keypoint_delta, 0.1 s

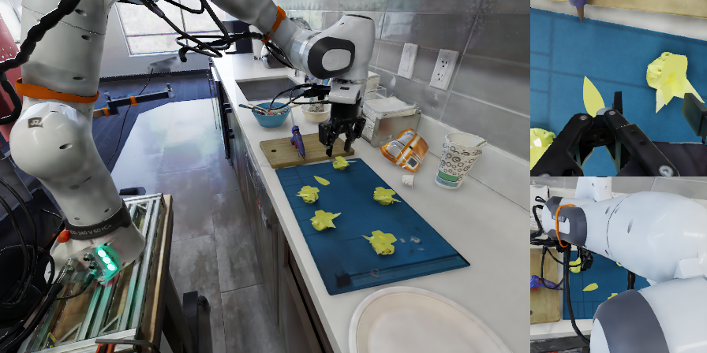R 205 375 693, -2 100 1, 94 2 34, 60. Camera 451, -2 55 83, 100 4 0

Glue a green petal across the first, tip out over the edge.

R467504471512500489495498507
